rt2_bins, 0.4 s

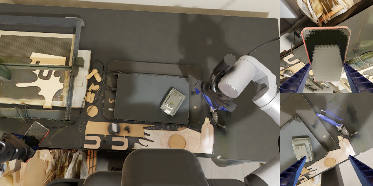R 336 -272 197, 0 0 -100, -60 -80 0, 102. L 171 480 139, 14 -10 -98, 54 84 0, 77. Camera 158 15 1105, 23 0 -97, -1 -100 0

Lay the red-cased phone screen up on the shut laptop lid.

0 128 128 128 128 128 128 0 128 69 167 128 128 128 102
